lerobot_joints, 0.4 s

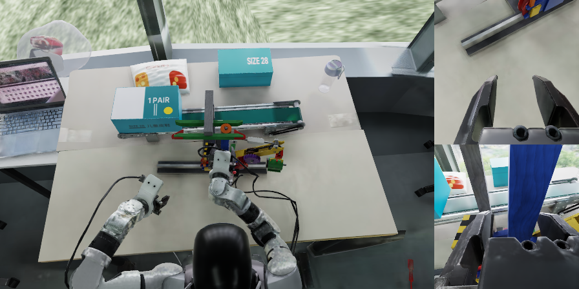R joints -57 -2 26 -2 45 38 -71, 401 -8 161, 95 -14 -26, -15 -99 -3, 49. L joints -36 118 -29 -29 -101 34 -10, 264 184 139, 54 -34 -77, -54 -84 -1, 38. Camera -30 8 1063, 45 0 -90, -3 -100 -2
{"right_j1.pos": -56.6, "right_j2.pos": -1.9, "right_j3.pos": 25.9, "right_j4.pos": -1.9, "right_j5.pos": 45.1, "right_j6.pos": 38.5, "right_j7.pos": -70.9, "right_grip.pos": 60, "left_j1.pos": -35.6, "left_j2.pos": 118.1, "left_j3.pos": -28.9, "left_j4.pos": -28.6, "left_j5.pos": -101.3, "left_j6.pos": 33.7, "left_j7.pos": -9.6, "left_grip.pos": 46}

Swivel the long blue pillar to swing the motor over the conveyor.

{"right_j1.pos": -56.5, "right_j2.pos": -1.2, "right_j3.pos": 24.1, "right_j4.pos": -1.0, "right_j5.pos": 43.0, "right_j6.pos": 39.2, "right_j7.pos": -69.1, "right_grip.pos": 0, "left_j1.pos": -35.6, "left_j2.pos": 118.1, "left_j3.pos": -28.9, "left_j4.pos": -28.6, "left_j5.pos": -101.3, "left_j6.pos": 33.7, "left_j7.pos": -9.6, "left_grip.pos": 46}
